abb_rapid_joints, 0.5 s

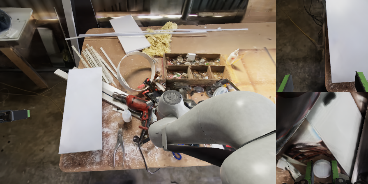R joints 13 11 4 -152 -5 163 -4, 395 -174 15, 0 -1 -100, 45 -89 1, 27. L joints 6 -62 7 -160 1 125 9, 348 367 381, 46 0 -89, 2 -100 1, 88. Camera 132 -32 886, 48 -2 -88, -5 -100 0
T_ROB_R: MoveAbsJ [13.1,11.4,4.4,-152.1,-4.6,162.7,-4.3], vmax, fine, tool0;
T_ROB_R: g_MoveTo 27.3;
T_ROB_L: MoveAbsJ [5.8,-61.9,6.7,-160.3,1.4,125.1,9.1], vmax, fine, tool0;
T_ROB_L: g_MoveTo 87.6;

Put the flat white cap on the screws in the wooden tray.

T_ROB_R: MoveAbsJ [12.6,7.5,5.1,-152.5,-3.1,159.1,-5.4], vmax, fine, tool0;
T_ROB_R: g_MoveTo 0.5;
